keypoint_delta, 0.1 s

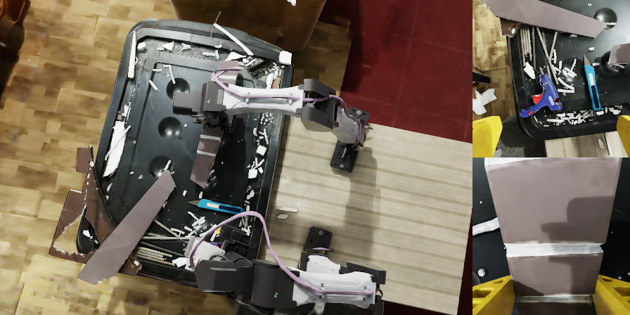R -63 1207 249, -3 100 1, 97 3 -23, 59. L -55 992 -109, -46 87 17, 34 0 94, 94. Camera 1259, 0 99 12, 100 0 0

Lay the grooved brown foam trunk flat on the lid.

R474510518514504501503498494
